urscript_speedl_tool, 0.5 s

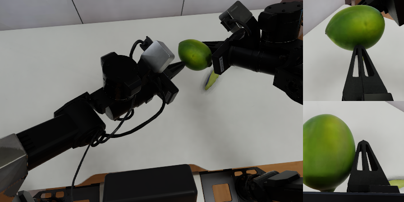R 124 428 298, -66 51 55, 67 7 74, 0. L 66 416 236, 77 25 59, 61 -1 -79, 0. Camera 673, 0 94 34, 100 0 0

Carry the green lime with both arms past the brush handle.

speedl(in_tool([-0.023, 0.034, -0.042, -0.01, 0.02, 0.01]), a=5) # right
rq_move(255) # right
speedl(in_tool([0.005, 0.037, 0.041, 0.01, 0.00, 0.00]), a=5) # left
rq_move(255) # left
